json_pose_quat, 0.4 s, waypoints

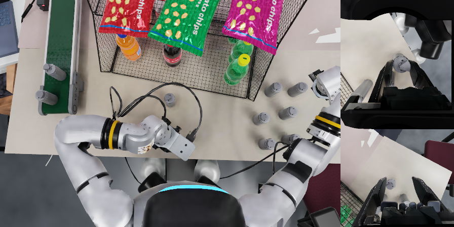R 326 -390 120, 29 -49 -82, -86 -51 0, 59. L 152 30 59, -19 -28 -94, -84 54 1, 34. Camera 131 9 707, 17 6 -98, 4 -100 -5
{"right": {"position": [0.326, -0.390, 0.120], "rotation": [0.149, 0.828, -0.474, 0.259], "gripper": 0.059}, "left": {"position": [0.152, 0.030, 0.059], "rotation": [0.154, 0.472, -0.865, 0.076], "gripper": 0.034}}

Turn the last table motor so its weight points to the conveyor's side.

{"right": {"rotation": [0.149, 0.829, -0.473, 0.259], "gripper": 0.060}, "left": {"position": [0.149, 0.030, 0.058], "rotation": [0.176, 0.098, -0.979, 0.012], "gripper": 0.024}}
